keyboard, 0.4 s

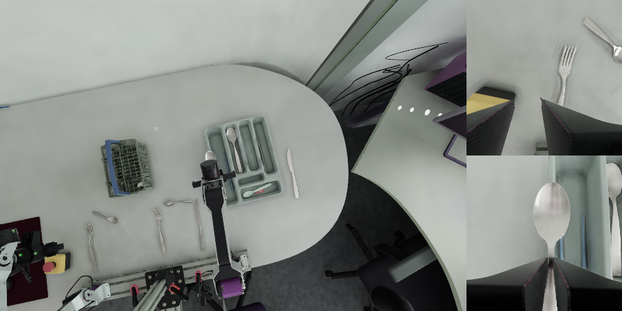R -77 984 29, -9 94 33, 97 1 26, 7. L -695 965 -267, 2 100 -8, 96 0 27, 25. Camera 1094, 0 99 10, 100 0 0

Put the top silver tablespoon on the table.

R> a28 f1 s37 e1 x7
